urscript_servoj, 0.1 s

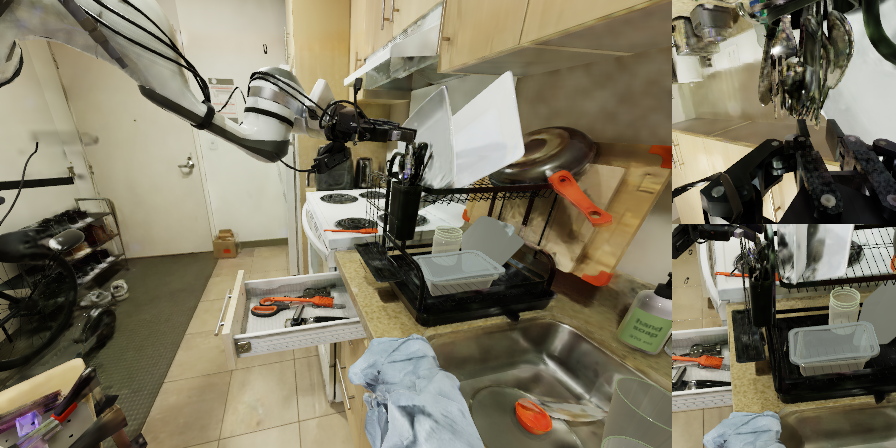R joints 19 17 -26 -94 -81 115 116, 701 -263 420, 25 -95 -16, 96 23 14, 22. Camera 203 -505 432, 71 61 -35, 66 -75 1
servoj([0.3257, 0.2928, -0.4554, -1.6417, -1.4143, 2.0149, 2.0312])
rq_move(192)

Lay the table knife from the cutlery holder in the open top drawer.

servoj([0.3172, 0.3195, -0.4551, -1.6074, -1.4066, 2.0172, 2.0208])
rq_move(193)
